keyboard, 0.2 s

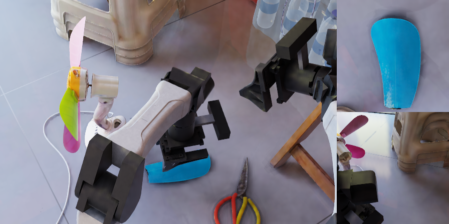R 178 670 545, -71 38 60, 65 1 76, 73. L -16 876 492, -1 100 -1, 21 -1 -98, 73. Camera 946, 0 82 58, 100 0 0

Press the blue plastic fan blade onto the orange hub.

L> d2 f9 s1
